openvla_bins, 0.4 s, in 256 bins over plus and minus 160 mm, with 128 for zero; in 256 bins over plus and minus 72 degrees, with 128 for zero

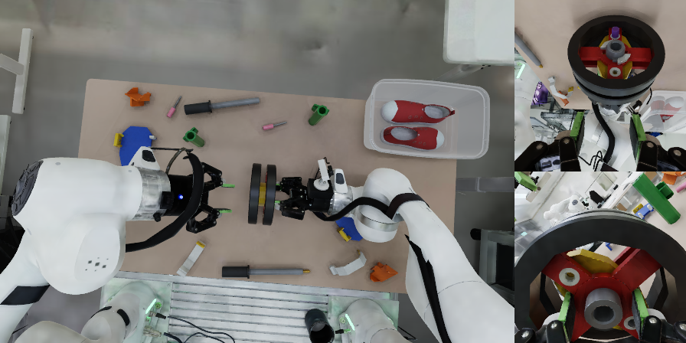R 32 65 726, -100 -8 0, 6 -67 74, 59. L -67 59 576, 63 9 77, 9 -100 5, 47. Camera 819, 0 -5 -100

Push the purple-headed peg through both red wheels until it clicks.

128 128 133 128 128 128 56 128 128 128 128 128 128 141
